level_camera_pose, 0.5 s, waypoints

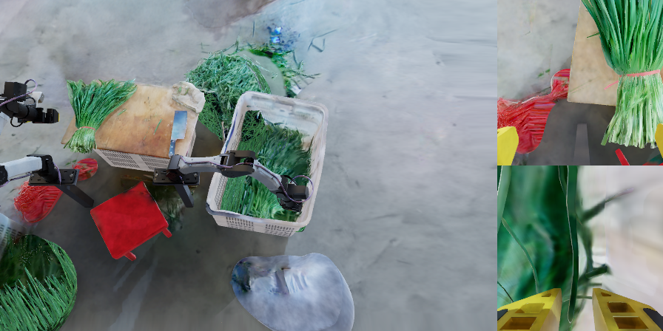R 219 1485 507, 36 92 -13, 87 -38 -32, 21. L -886 1138 801, 1 91 41, 100 0 0, 94. Camera 1703, 0 89 45, 100 0 0
R555871377536592487587462468021 L279785450501591541600500500094

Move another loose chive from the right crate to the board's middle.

R554873377535593487587463467002
